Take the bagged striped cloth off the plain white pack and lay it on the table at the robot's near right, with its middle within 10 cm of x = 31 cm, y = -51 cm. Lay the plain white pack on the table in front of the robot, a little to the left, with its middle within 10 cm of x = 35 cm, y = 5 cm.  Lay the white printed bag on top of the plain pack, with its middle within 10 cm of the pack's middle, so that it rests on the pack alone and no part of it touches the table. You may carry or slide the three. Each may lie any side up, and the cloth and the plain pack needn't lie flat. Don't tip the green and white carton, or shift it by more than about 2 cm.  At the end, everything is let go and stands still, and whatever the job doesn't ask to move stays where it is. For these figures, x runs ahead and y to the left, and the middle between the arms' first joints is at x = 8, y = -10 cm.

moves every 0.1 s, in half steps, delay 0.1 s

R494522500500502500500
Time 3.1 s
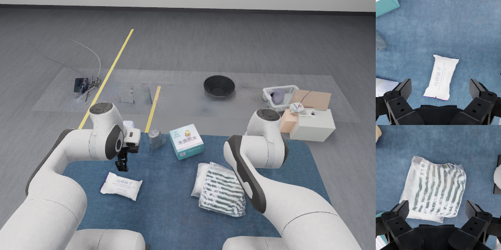C551 R556696350499600497495497400085e553609234 L431695357502600499501499400085e428610239

R490546499500506500500
R484570499502508500500
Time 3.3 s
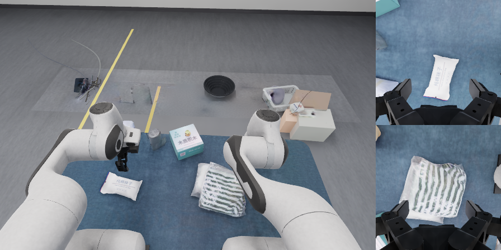C551 R555699349499600497494497400085e553609234 L431695357502600499501499400085e428610239

R482572501502508500500
R482562501502506500500
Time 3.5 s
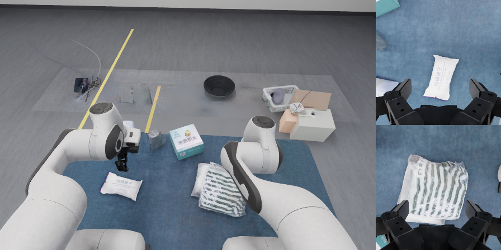C551 R554706349499600497491497400085e553608236 L431695357502600499501499400085e428610239

R482562501502506500500
R482566501502508500500
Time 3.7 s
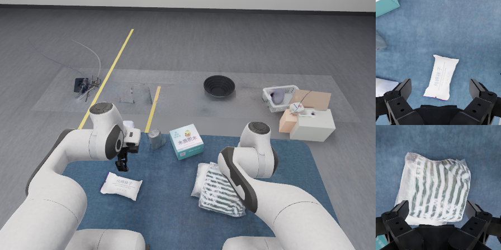C551 R552712349499600498488498401085e552607238 L431695357502600499501499400085e428610239

R482566501502508500500
R482566501502508500500
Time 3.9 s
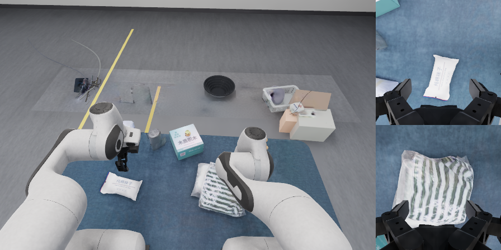C551 R551719349500600498486498401085e552606241 L431695357502600499501499400085e428610239

R482566501502508500500
R484564499502508500500
